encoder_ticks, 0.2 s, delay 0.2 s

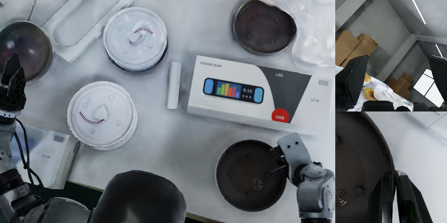R joints -23 -66 11 -6 25 55 50, 256 -261 71, 28 26 -92, 63 -78 -3, 4. L joints 0 37 50 4 -90 28 -48, 251 351 281, 84 -15 53, -49 -62 61, 69. Camera 105 -11 978, 20 6 -98, 30 -96 0
1781,1299,2175,1974,2336,2676,2611,4,2050,2465,2615,2099,1025,2365,1501,69

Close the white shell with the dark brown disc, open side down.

1831,1340,2108,2049,2367,2441,2705,0,2050,2465,2615,2099,1025,2365,1501,70
